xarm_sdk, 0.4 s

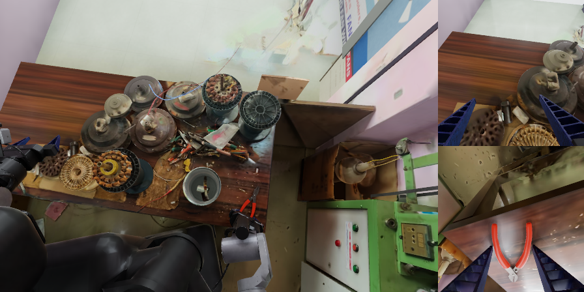R 37 -425 13, 17 -13 -98, 62 78 0, 62. L 437 217 206, 79 -12 -60, -14 -99 2, 103. Camera 98 -331 949, 25 -5 -97, -20 -98 0
right.set_servo_cartesian([37.2, -425.3, 12.5, 180.0, 12.5, 141.7])
right.set_gripper_position(512)
left.set_servo_cartesian([436.9, 217.1, 205.6, 178.3, -53.5, -6.7])
left.set_gripper_position(850)

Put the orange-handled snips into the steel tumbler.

right.set_servo_cartesian([35.5, -424.1, 13.6, 180.2, 12.2, 141.7])
right.set_gripper_position(39)
